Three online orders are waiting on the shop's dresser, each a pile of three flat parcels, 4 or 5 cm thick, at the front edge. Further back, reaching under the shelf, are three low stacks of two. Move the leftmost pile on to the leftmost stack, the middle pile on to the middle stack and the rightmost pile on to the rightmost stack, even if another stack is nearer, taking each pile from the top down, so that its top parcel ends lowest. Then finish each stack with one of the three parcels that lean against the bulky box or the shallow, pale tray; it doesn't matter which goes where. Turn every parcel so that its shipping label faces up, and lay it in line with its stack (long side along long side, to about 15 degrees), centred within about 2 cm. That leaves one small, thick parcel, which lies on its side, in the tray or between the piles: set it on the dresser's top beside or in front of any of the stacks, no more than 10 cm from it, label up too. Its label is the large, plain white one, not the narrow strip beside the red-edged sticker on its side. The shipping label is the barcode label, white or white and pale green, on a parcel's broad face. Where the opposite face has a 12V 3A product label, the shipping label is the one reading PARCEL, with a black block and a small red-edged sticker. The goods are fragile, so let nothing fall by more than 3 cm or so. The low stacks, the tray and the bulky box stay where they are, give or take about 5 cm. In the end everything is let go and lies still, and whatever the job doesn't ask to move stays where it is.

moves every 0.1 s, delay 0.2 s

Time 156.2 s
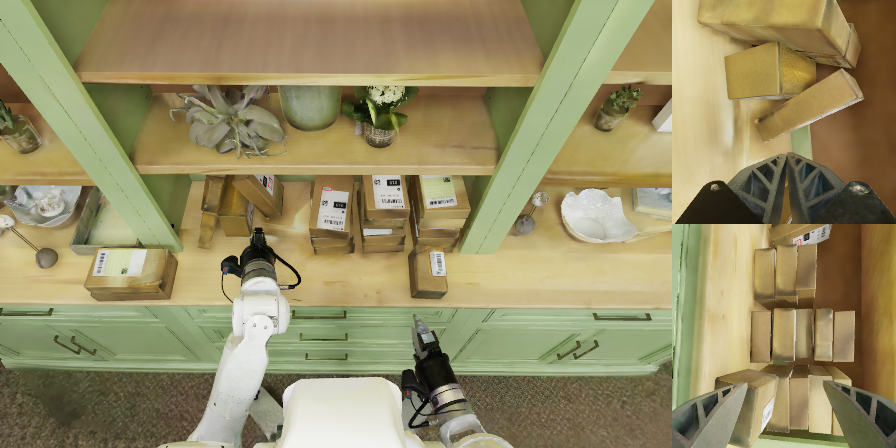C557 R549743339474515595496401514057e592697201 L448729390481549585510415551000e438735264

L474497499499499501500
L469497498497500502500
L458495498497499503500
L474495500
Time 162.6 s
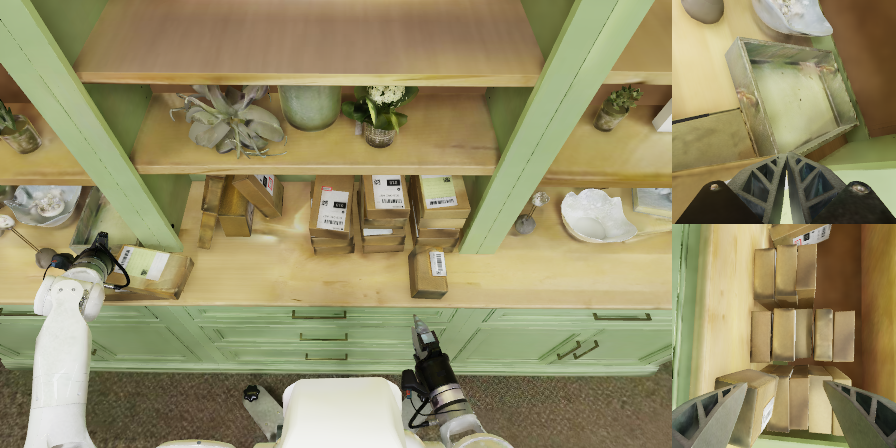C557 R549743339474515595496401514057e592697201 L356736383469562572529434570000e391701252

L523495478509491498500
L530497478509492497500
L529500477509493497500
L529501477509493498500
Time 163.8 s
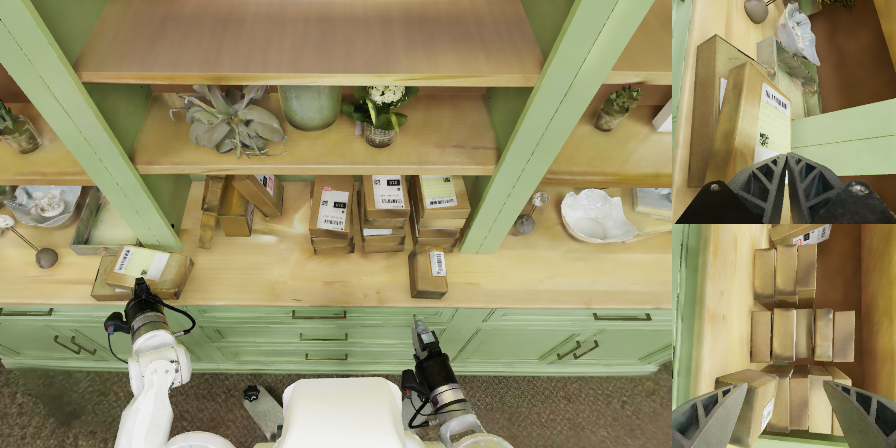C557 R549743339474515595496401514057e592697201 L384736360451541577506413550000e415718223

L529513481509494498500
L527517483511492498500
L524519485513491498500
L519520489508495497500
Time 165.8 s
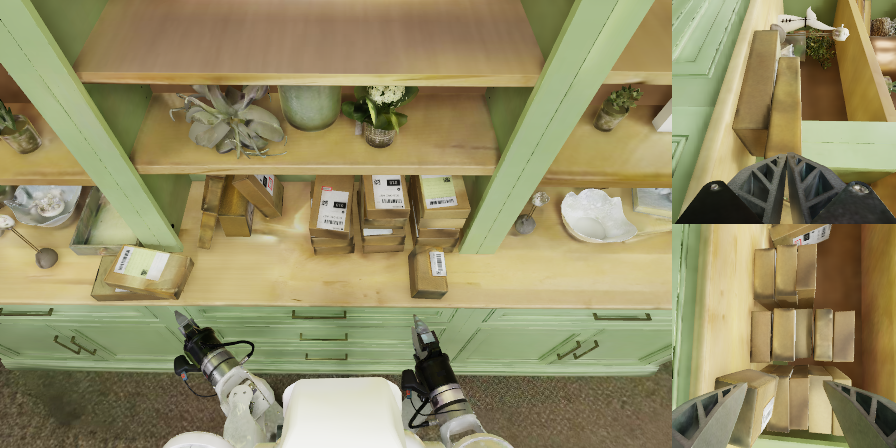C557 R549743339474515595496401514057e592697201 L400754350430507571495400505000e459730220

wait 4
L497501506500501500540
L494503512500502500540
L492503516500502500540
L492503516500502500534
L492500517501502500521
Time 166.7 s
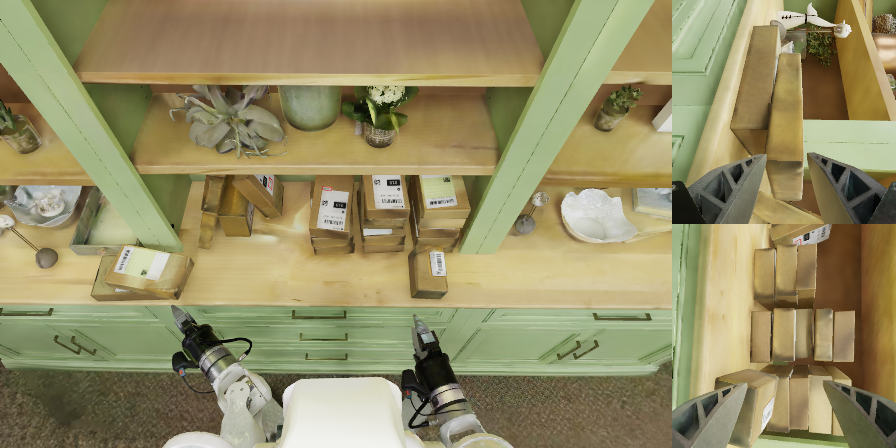C557 R549743339474515595496401514057e592697201 L398755354432507573495400506043e457731222

L491498517500502500509
L494498511
L493498508
L493501508
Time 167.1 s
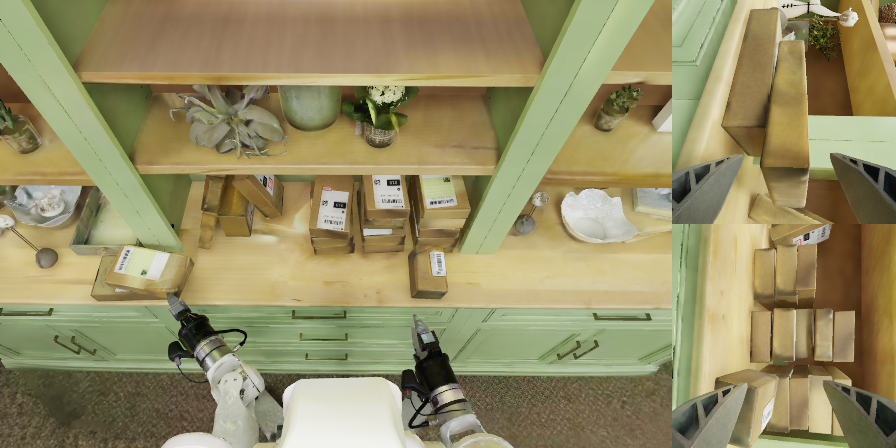C557 R549743339474515595496401514057e592697201 L395754360433507574495400505063e454733227

L492500508
L496500505
L496500504
L495501505
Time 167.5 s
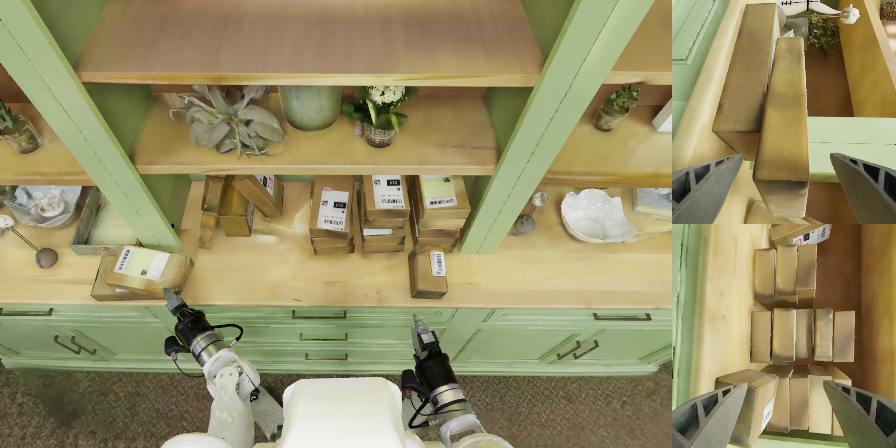C557 R549743339474515595496401514057e592697201 L393755363433507574495400506063e452734229

L494501506
L495501506
L495500505
L497500503
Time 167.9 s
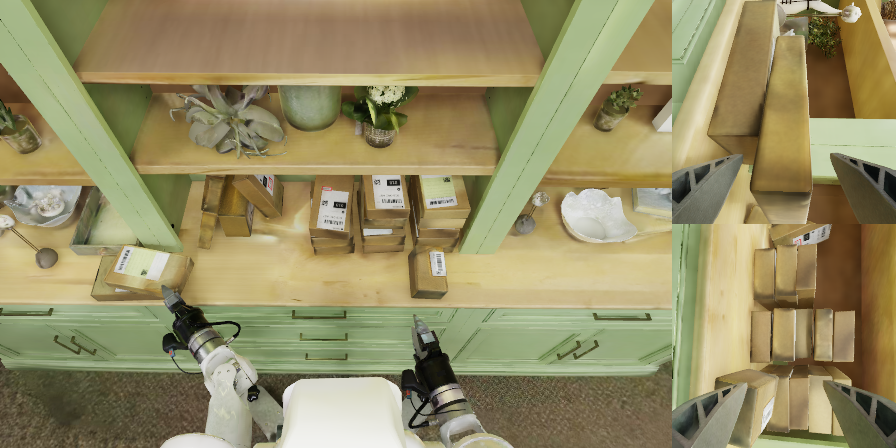C557 R549743339474515595496401514057e592697201 L391755365434507574495400506063e452734231

hold
hold
hold
hold
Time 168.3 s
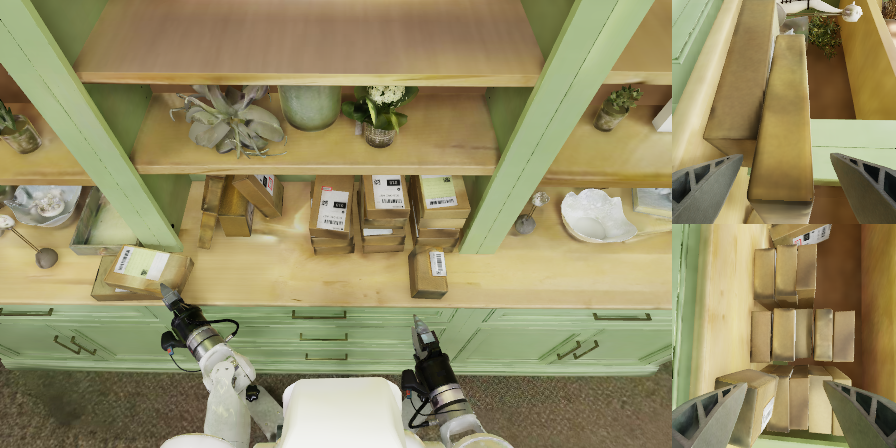C557 R549743339474515595496401514057e592697201 L391755366433507574495400506063e451735232

L500500500501500500460
L500500500501500500460
L500500500500500500460
L500500500500500500460
L500500500500500500460
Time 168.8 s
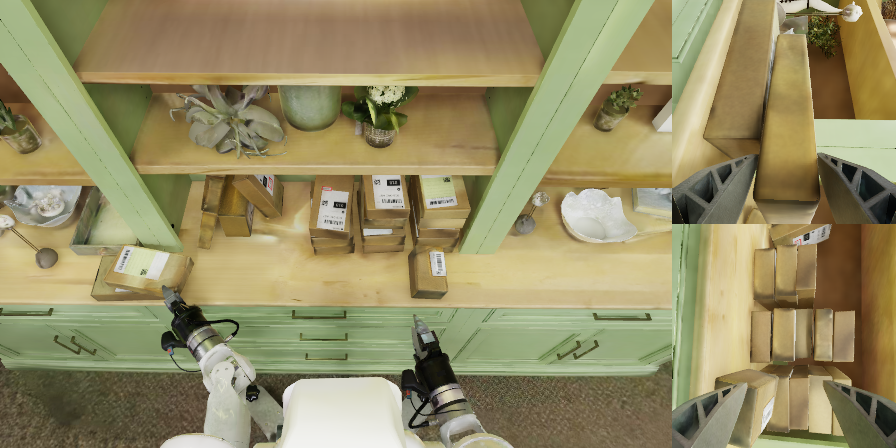C557 R549743339474515595496401514057e592697201 L391755366434507574495400505041e451735232

L500500500500500500460
hold
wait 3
L503492497500501501490
L507484494501502502490
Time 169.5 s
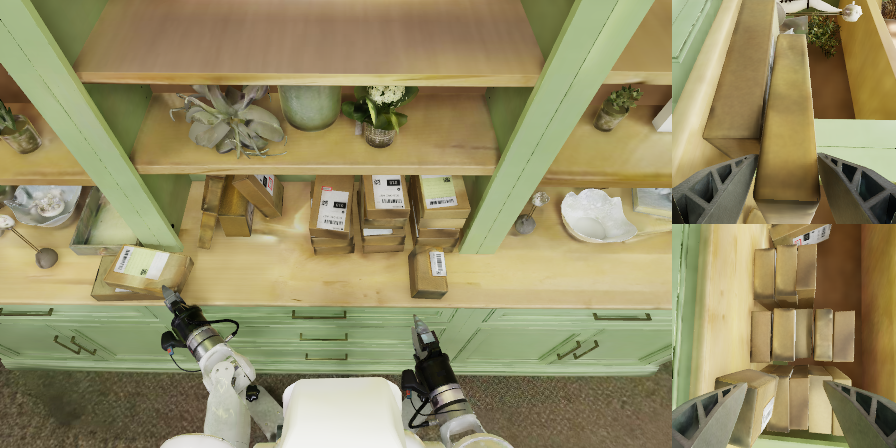C557 R549743339474515595496401514057e592697201 L391755366434507574495400505041e451734231

L512484490501504503490
L516487488501505504490
L521484484503506506490
L526482482503508507490
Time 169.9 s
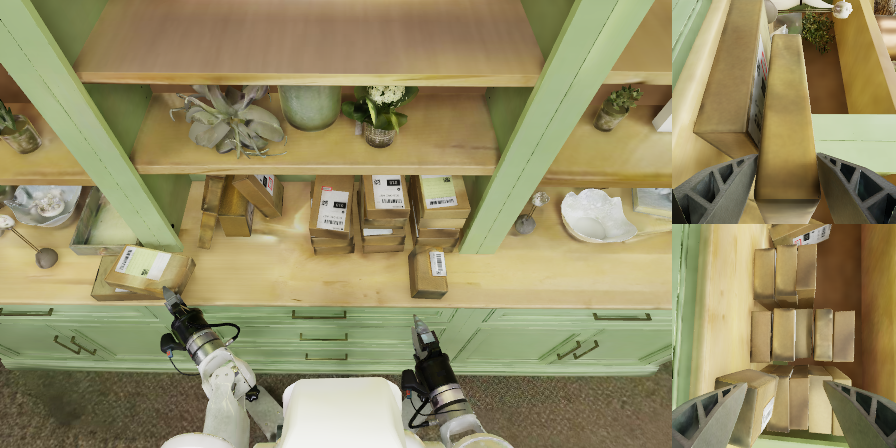C557 R549743339474515595496401514057e592697201 L394750362437504577499400505040e451732226

L520488486502506504490
L520488487502506504490
L525483485504507506490
L530481482504509507490
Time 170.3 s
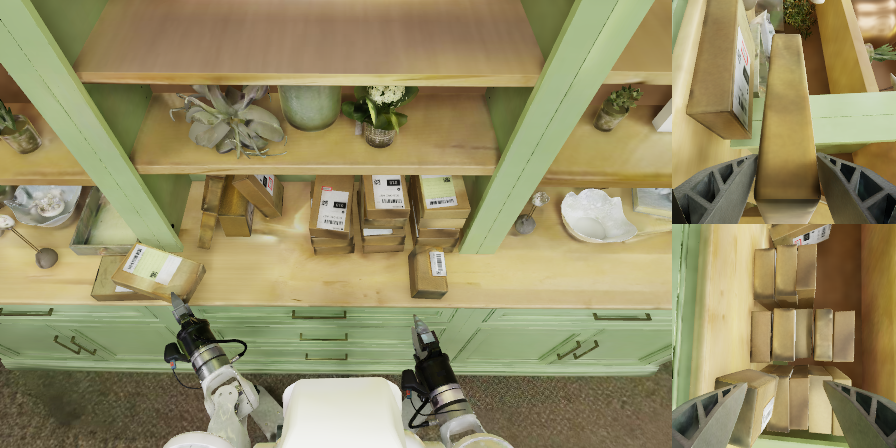C557 R549743339474515595496401514057e592697201 L403745356444497583506400501040e450728217

L519489489502506504490
L519488491502506503490
L527483490503508504490
L532481488504510505490
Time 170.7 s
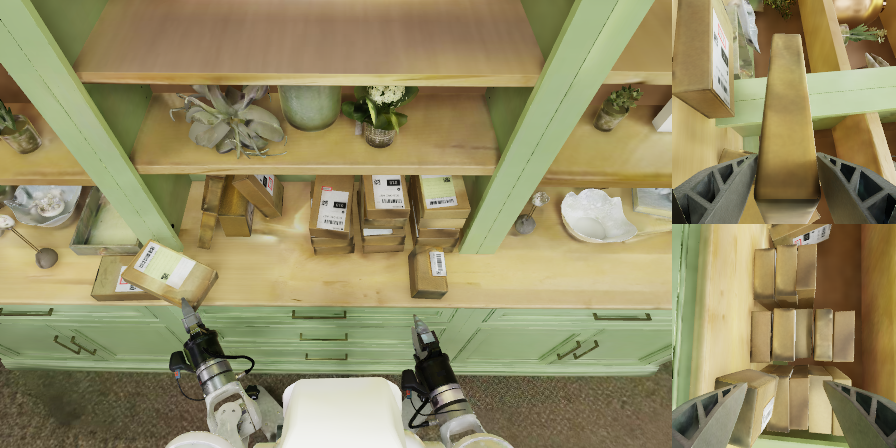C557 R549743339474515595496401514057e592697201 L411740351452491587512401496040e449723209

L533482492504511505490e485486486
L533482495504512504490e482487489
L531482497503511503490
L531483502502511502490
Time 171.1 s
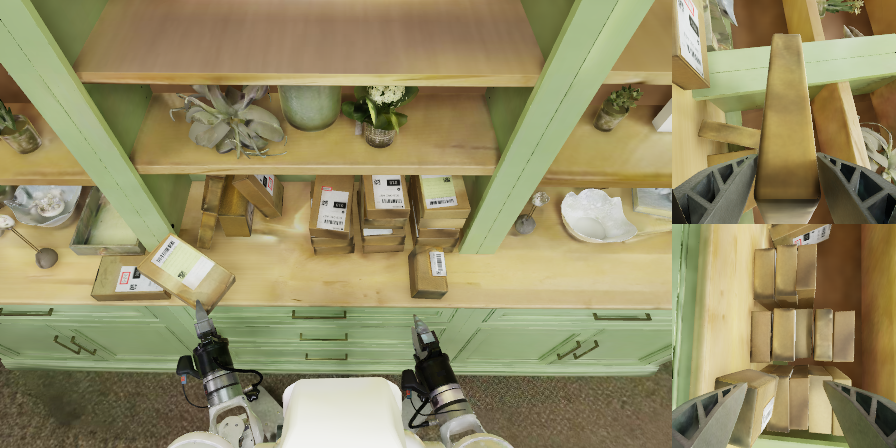C557 R549743339474515595496401514057e592697201 L424733348467483593517402488040e446718204

L534482507503513502490
L528485507503511502490
L526486510502510501490
L529484515501512500490
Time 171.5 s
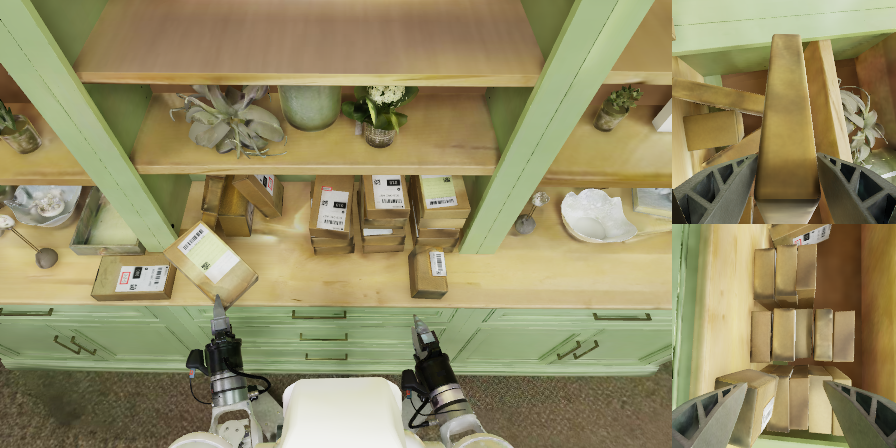C557 R549743339474515595496401514057e592697201 L437728350483480597517403483040e439717204

L523485512501510500490
L521486514501509499490
L526488520500511498490
L528485521500512499490e479508520
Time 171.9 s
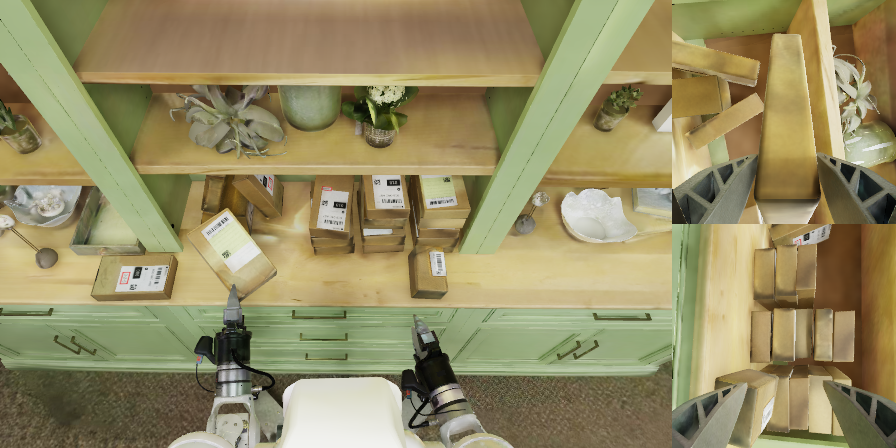C557 R549743339474515595496401514057e592697201 L445724355495481598514403482040e434718207

L526486523499512499490e479509523
L527488525499512498490
L524487526499511498490
L523491527497511498490
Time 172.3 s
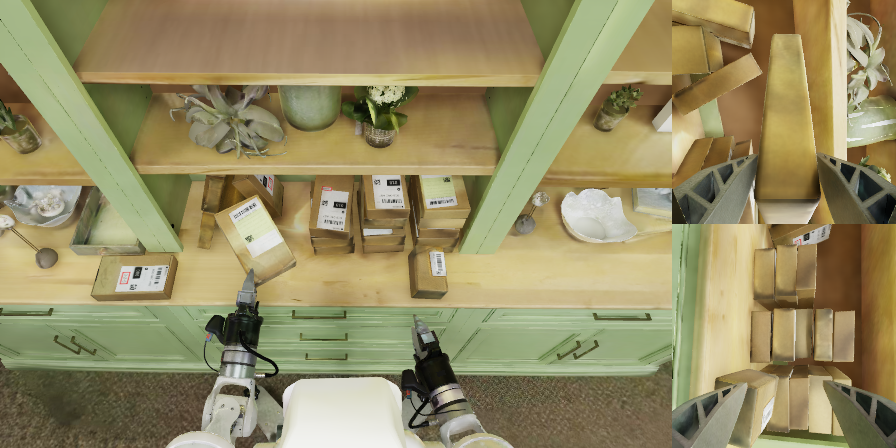C557 R549743339474515595496401514057e592697201 L456721364512484598509402483040e428721215

L523492528496512498490
L523492528497511498490
L521493529496510499490
L522495530495511499490e487507541
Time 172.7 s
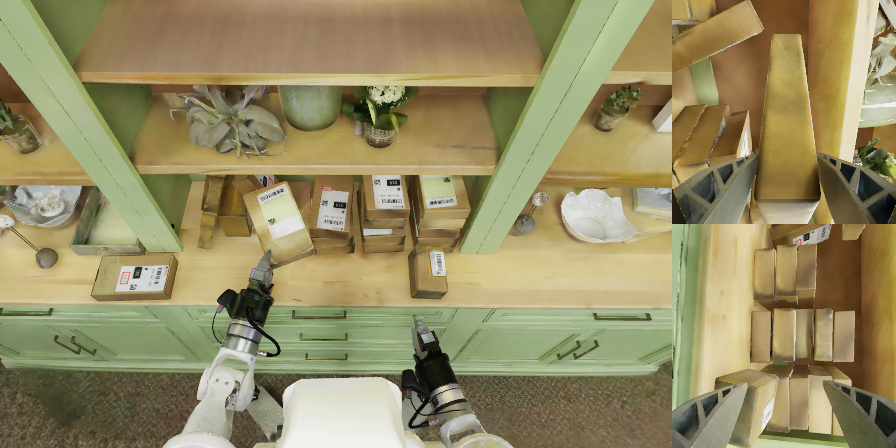C557 R549743339474515595496401514057e592697201 L465720375527490596503401488040e424726228

L521494531496511498490e488505543
L521496531495510499490
L521497531494510499490
L519495529495509499490
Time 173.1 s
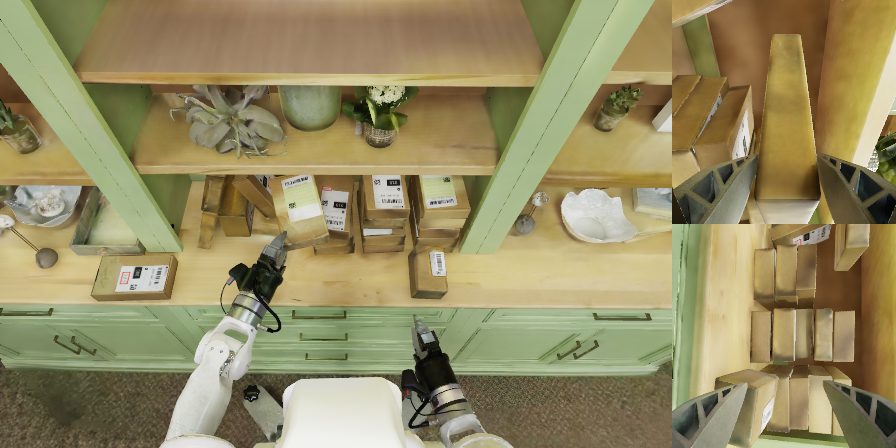C557 R549743339474515595496401514057e592697201 L474720387541498591500400498040e420728244

L517496529495509500490
L518498528494509500490
L511496519497505499490
L510496516498504499490
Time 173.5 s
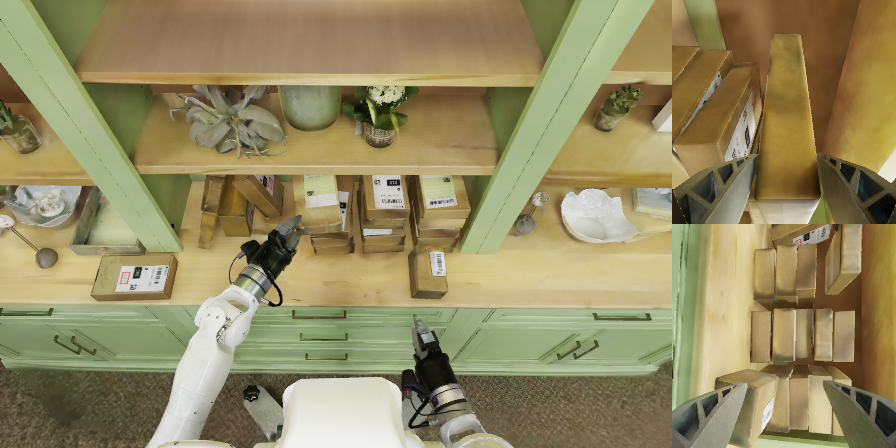C557 R549743339474515595496401514057e592697201 L482721399553506585500400508040e420729259

L512500516496505500490
L508497513498504500490
L507496511499503499490
L508499510498503499490
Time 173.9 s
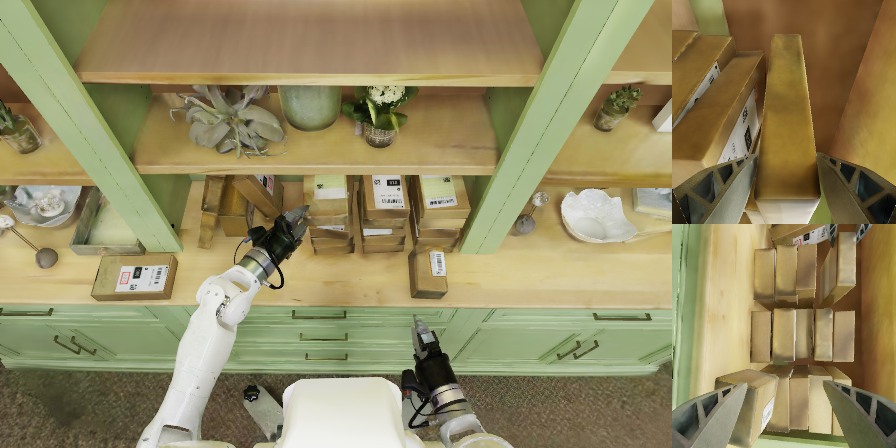C557 R549743339474515595496401514057e592697201 L485721405557510581500401512040e421728268

L508498509498503500490
L505497506
L503500503
L502504501
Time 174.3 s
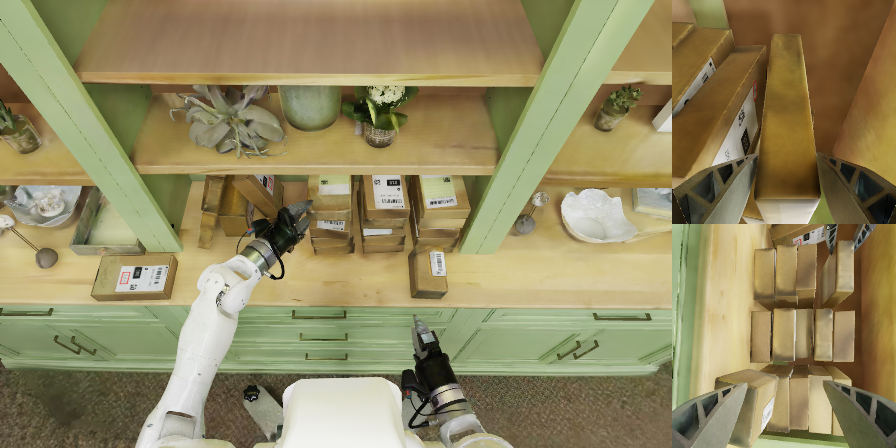C557 R549743339474515595496401514057e592697201 L487722408560512579501401515040e422727273

L502505501
L502505501
L502505500
L502502500
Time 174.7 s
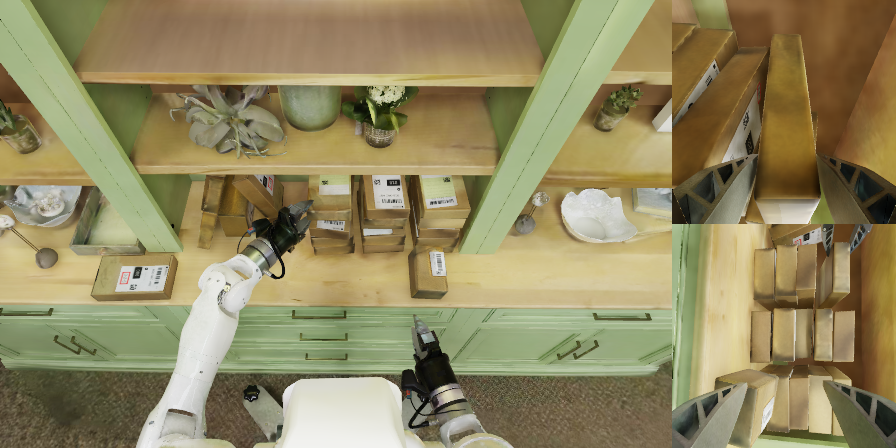C557 R549743339474515595496401514057e592697201 L487724409560512579500401515040e422727274

L502499500
L502498499
L502498499
L502498499
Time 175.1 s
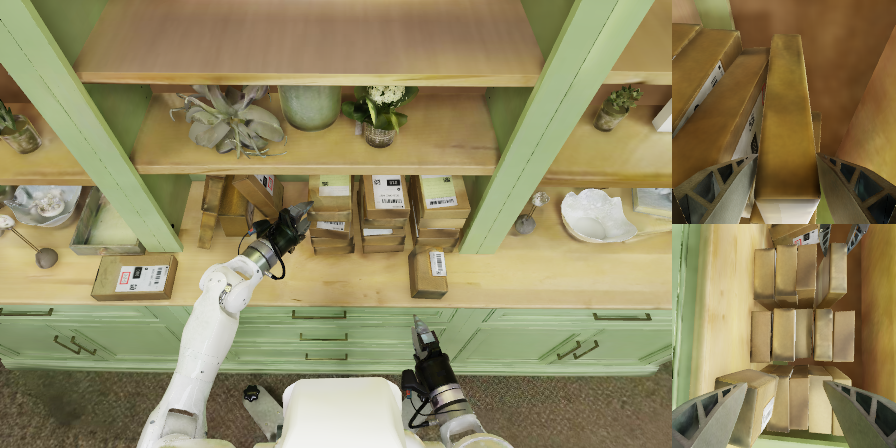C557 R549743339474515595496401514057e592697201 L487725409560512579500401515040e423727274

L502498499
L502498499
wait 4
L501502501496501506518
L503505501492501512518
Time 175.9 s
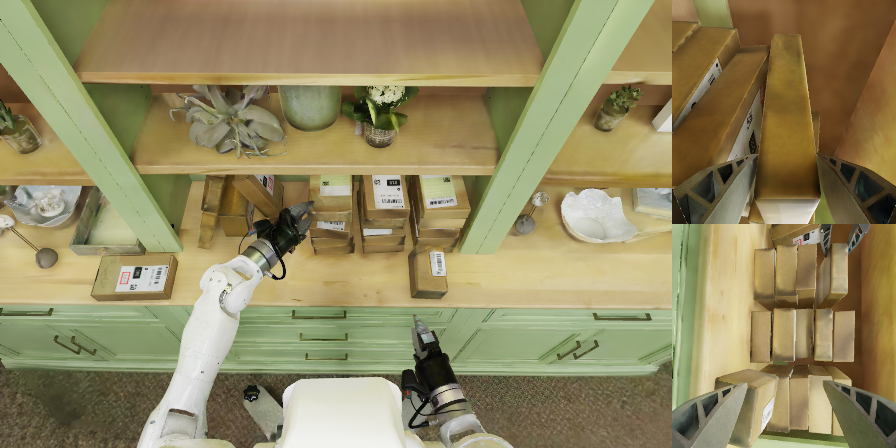C557 R549743339474515595496401514057e592697201 L487725409560512579500401515040e422726275

L502506502490501516515
L503502502490502515500
L496498496495501509500
L489497489
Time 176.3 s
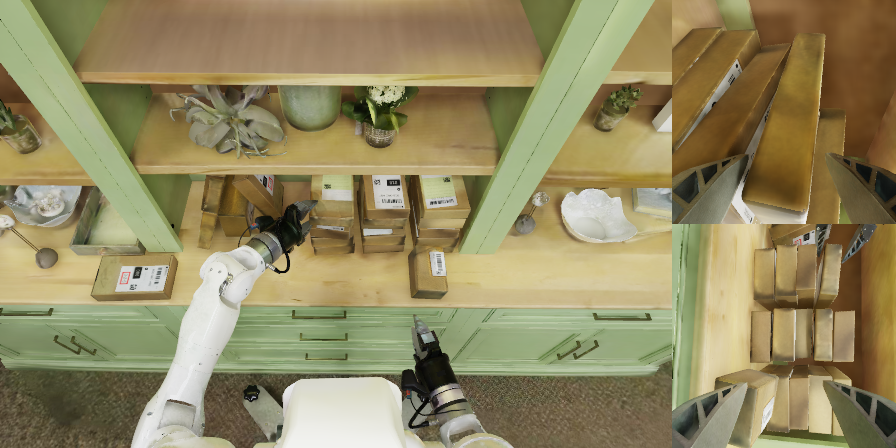C557 R549743339474515595496401514057e592697201 L489727409557534575519406528056e420724278

L484503484
L483504484
L485503485
L487503487
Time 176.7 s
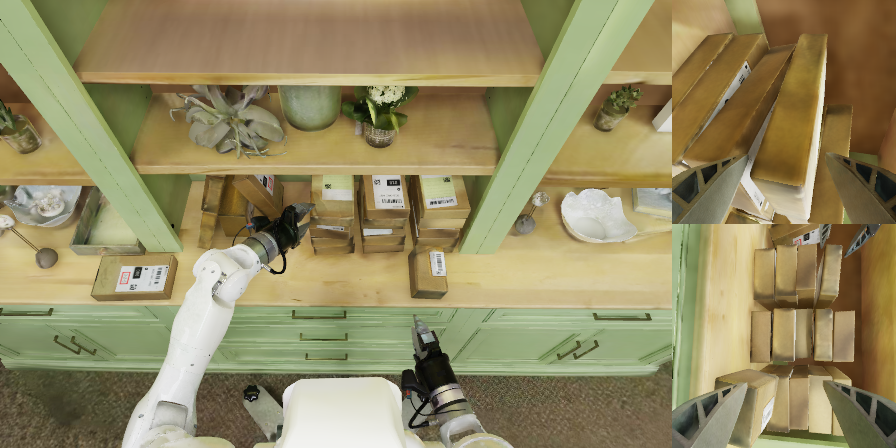C557 R549743339474515595496401514057e592697201 L485726403557535574521406528056e417722277

L489503490
L493503495
L494495496
L494487495
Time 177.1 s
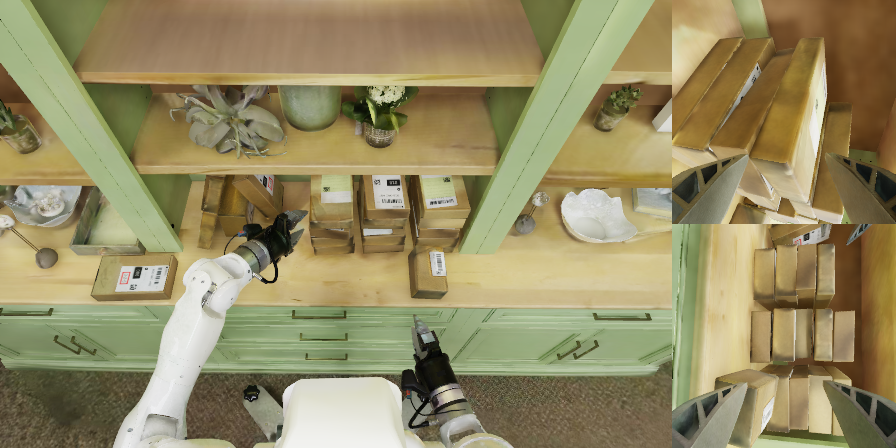C557 R549743339474515595496401514057e592697201 L482726399557535574521406528056e414722272

L493490498
L495498500e494496500
L497502501
L498502500
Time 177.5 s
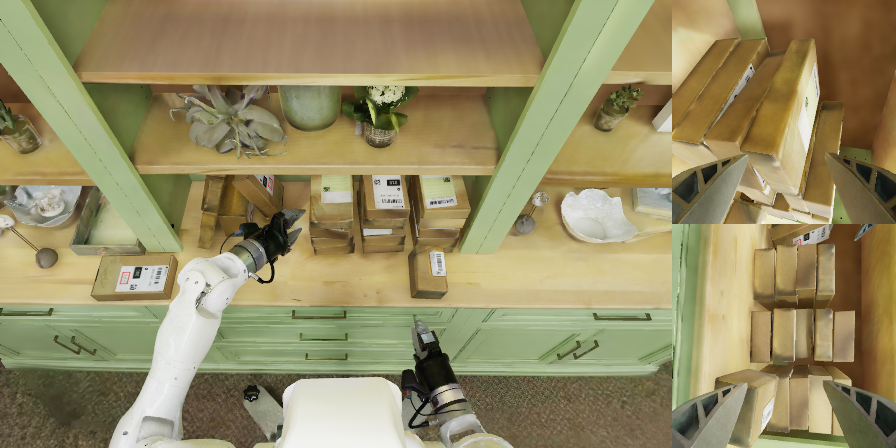C557 R549743339474515595496401514057e592697201 L480722398557535574521406528056e412721272

L498502500
L498502501
L498502501
L499502500
hold
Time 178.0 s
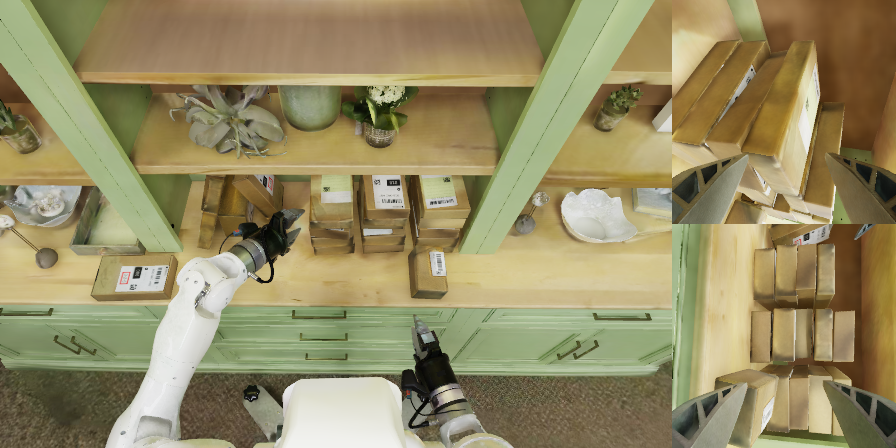C557 R549743339474515595496401514057e592697201 L480722398557535574522407528056e412721272

hold
hold
L485502499500499502460
L470503498500497504460
L460502498501495504460
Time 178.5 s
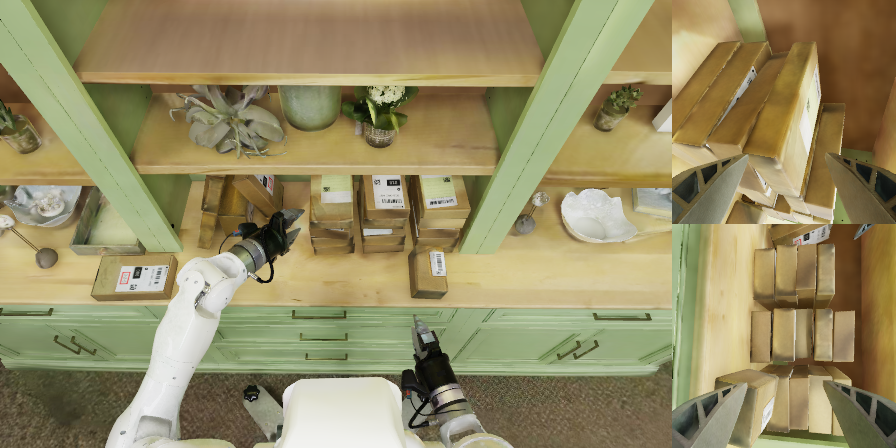C557 R549743339474515595496401514057e592697201 L479723398556536574523407529043e410720271

L475501498501497502476
L476502498500497503492
L470501497500496504500
L461501497501495505500
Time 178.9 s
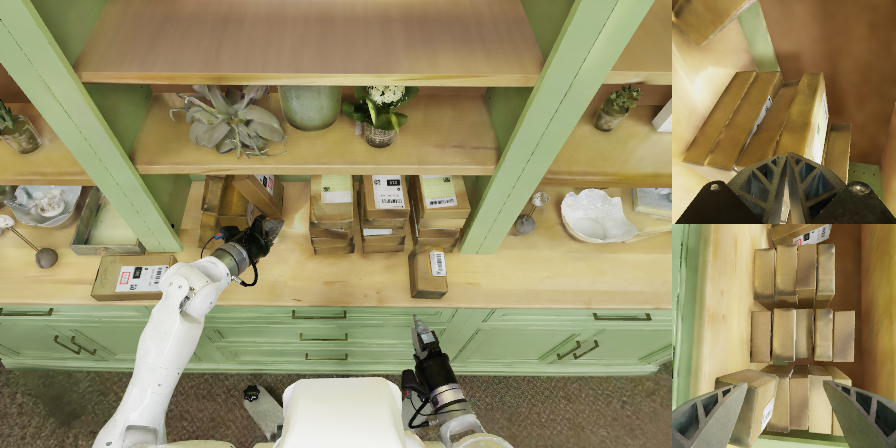C557 R549743339474515595496401514057e592697201 L467724397551539577525408529000e406718266

L475501498500497503500
L475502498500498503500e488489492
L469502498500497504500e486487489
L460503498500495505500
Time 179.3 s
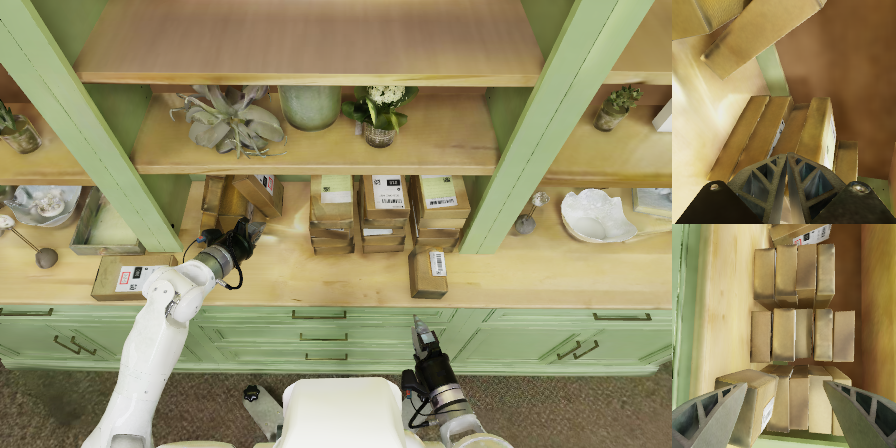C557 R549743339474515595496401514057e592697201 L455725396545541580528409530000e402715262

L475501498500497503500
L475502498500497503500
L469503497500497503500
L461503497500496504500
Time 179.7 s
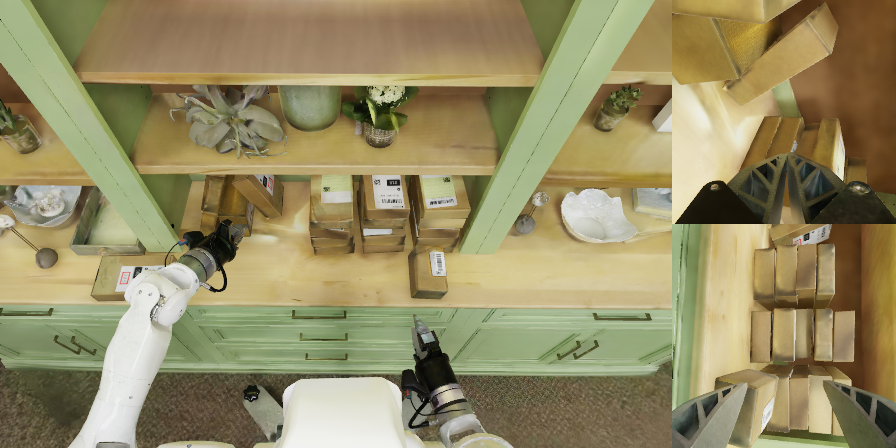C557 R549743339474515595496401514057e592697201 L442726395538543582532411532000e398710258

L474502499500497503500
L475501499499497503500
L469502497499496504500
L460502497500495505500e490486490
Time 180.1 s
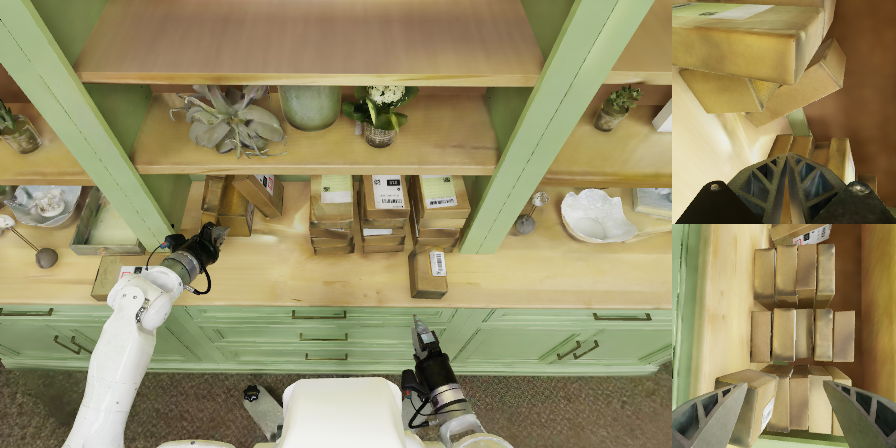C557 R549743339474515595496401514057e592697201 L432727394533545583535412534000e395708255

L475502498500498503500e492489494
L474503498499498503500
L469503498499497503500
L461503498499495504500
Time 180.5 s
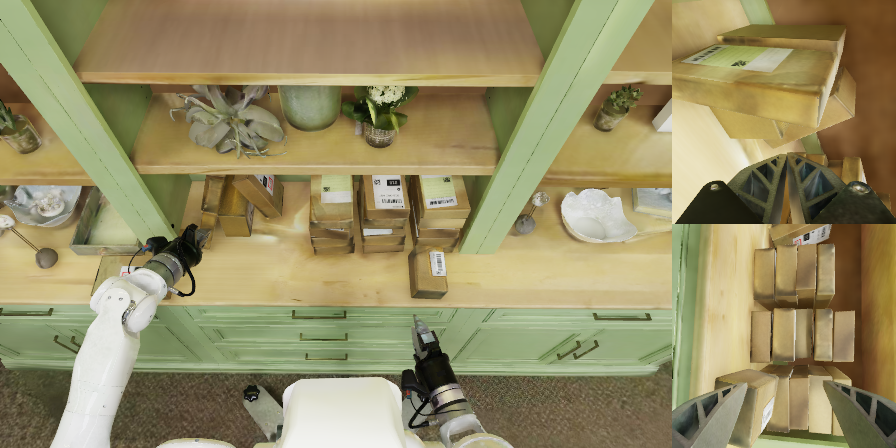C557 R549743339474515595496401514057e592697201 L420728393528547584538415536000e393704252

L475501498500497503500
L475501498500497503500
L468502497499497504500
L461503497498496504500e493488497
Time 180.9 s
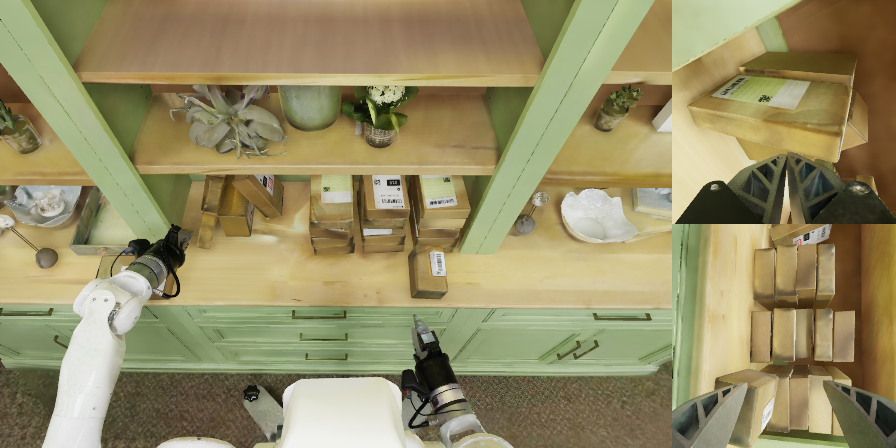C557 R549743339474515595496401514057e592697201 L409729392521549584540417539000e392702251

L475501499499497503500
L475502498499497503500
L469503497499497503500
L461503497499496504500
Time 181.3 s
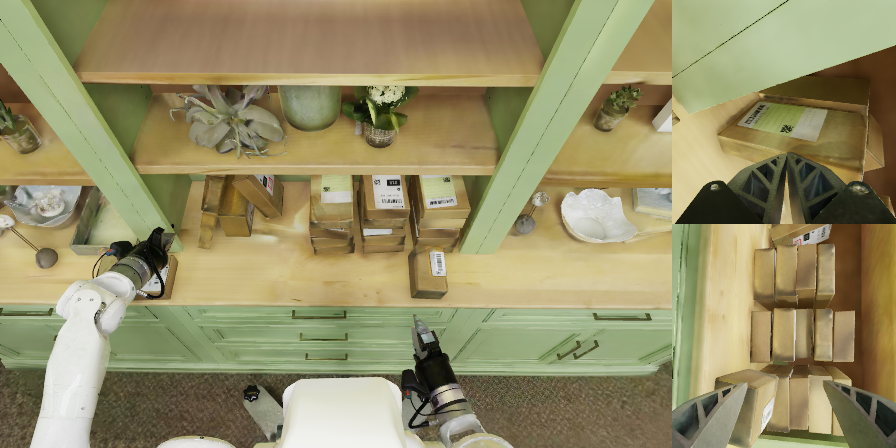C557 R549743339474515595496401514057e592697201 L397731391515552584542419542000e390699250

L475501499499497503500
L475502499499497503500
L468503498499497503500
L461503497498496504500
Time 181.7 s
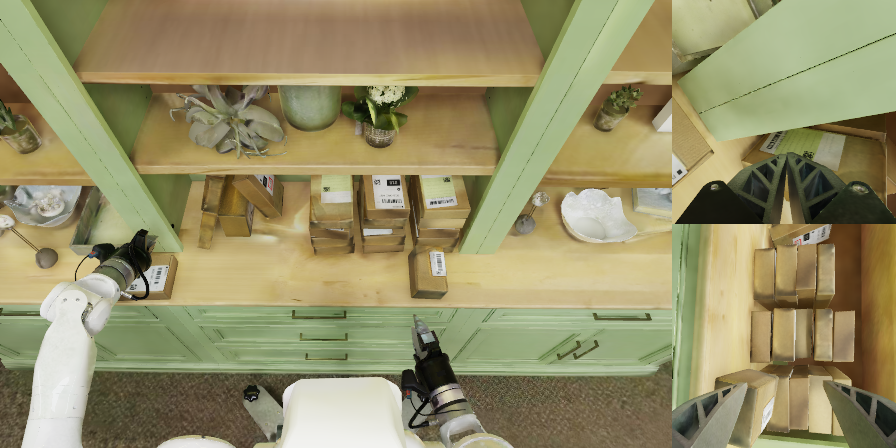C557 R549743339474515595496401514057e592697201 L385732391509554584544422545000e389697250

L475500499499497503500
L476500499499497503500
L469503498499497503500
L462504498498496504500e494486505
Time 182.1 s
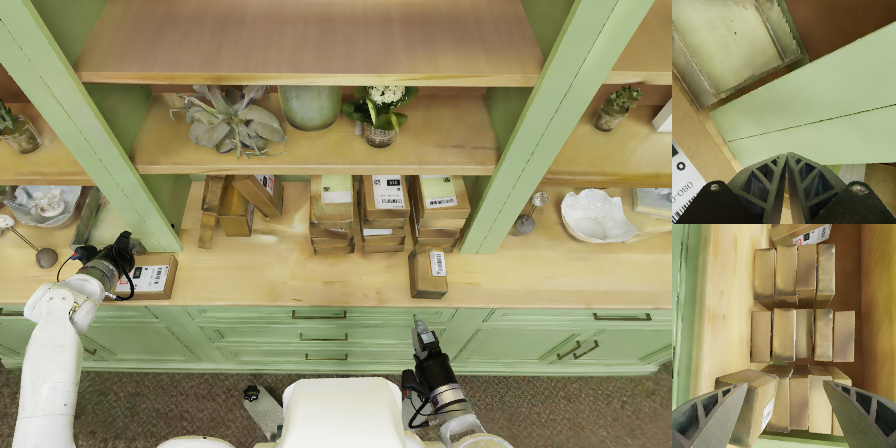C557 R549743339474515595496401514057e592697201 L374733390503556583545425549000e388694251

L476503499498497502500e495488504
L476504499498497503500
L470507499498497504500
L463509498497496504500
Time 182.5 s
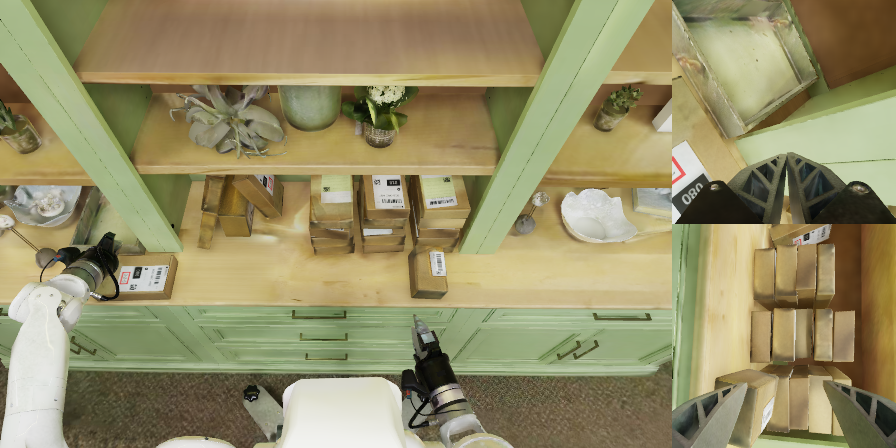C557 R549743339474515595496401514057e592697201 L362735389497558581546429553000e386691253

L477504499498497502500
L478507500498497503500
L472512501497497504500
L466516500496496504500
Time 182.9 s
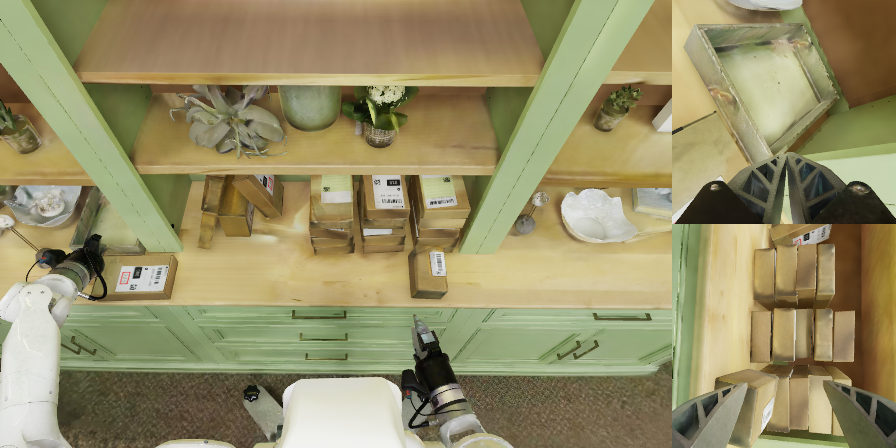C557 R549743339474515595496401514057e592697201 L350739388490561579547433558000e386689256

L480509501498497502500
L484513503497497503500
L479521503495496504500
L476526503495495504500
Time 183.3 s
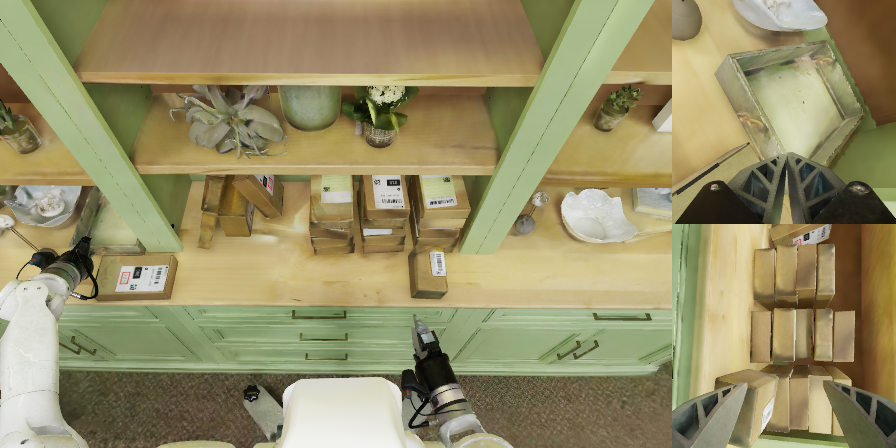C557 R549743339474515595496401514057e592697201 L340744388483564575548439563000e387691262

L486515504497497502500
L490518505497497501500
L487526506495496503500
L491526505496497502500
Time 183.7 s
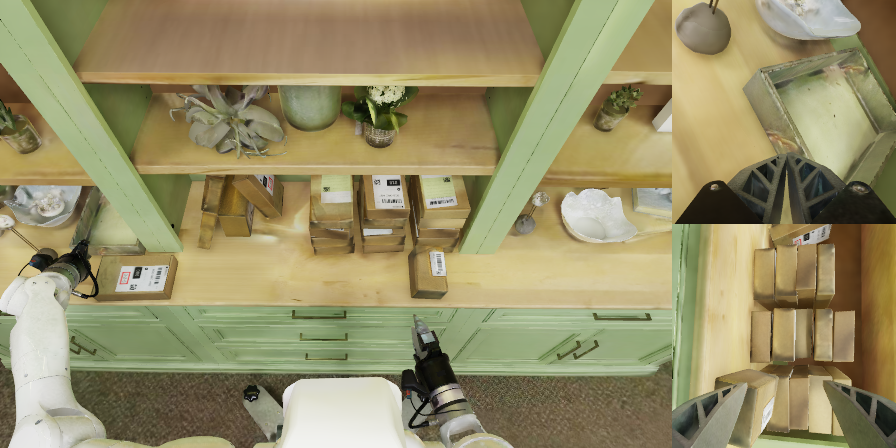C557 R549743339474515595496401514057e592697201 L332752389476568569547446570000e390694270

L496521507497498501500
L493523506496497502500
L506518506497498501500
L517510505
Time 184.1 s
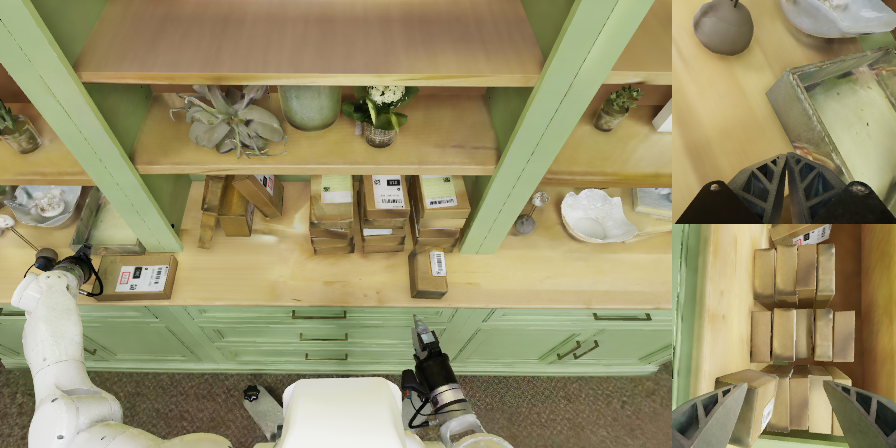C557 R549743339474515595496401514057e592697201 L327763390470571563546453575000e393696277

L523504505498506500500
L526502505497510500500
L527499506497511500500
L529500506497512499500
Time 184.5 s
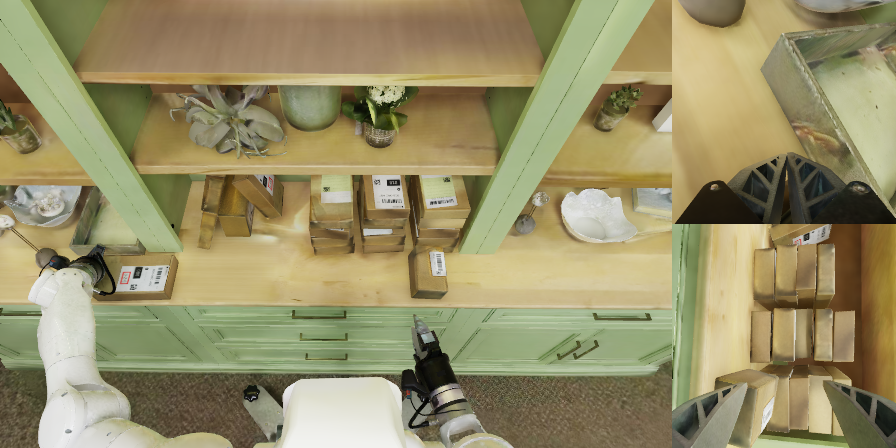C557 R549743339474515595496401514057e592697201 L335766392473573563550455574000e395697278

L529502504497512499500
L529501504497512500500
L530502504496512500500
L529502503496512500500
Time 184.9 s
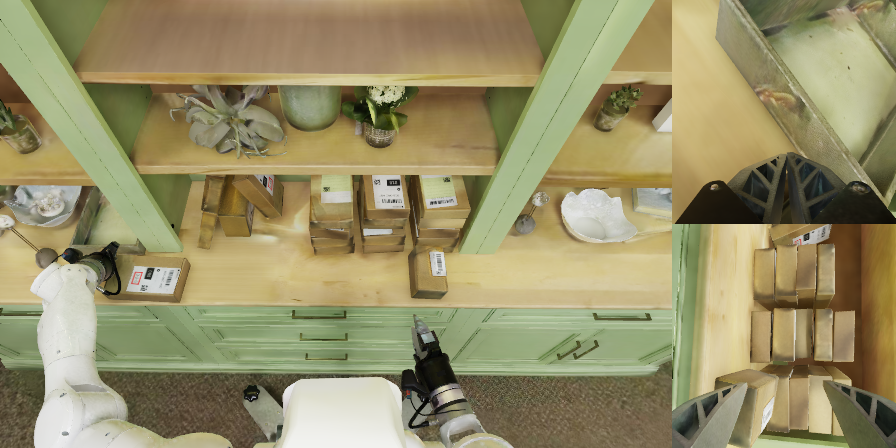C557 R549743339474515595496401514057e592697201 L347765394485576563563458566000e394696278

L530501504497512500500
L530501503497512500500
L529500503497512500500e497491502
L529500503497512501500e497490503
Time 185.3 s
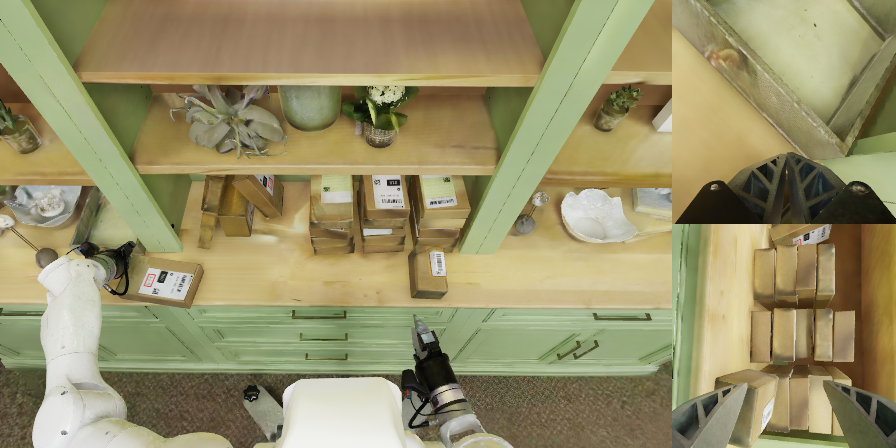C557 R549743339474515595496401514057e592697201 L357766395494579561572461558000e394695278

L527500501497512501500
L529500501497512501500
L529501501497512501500
L530500502497513500500
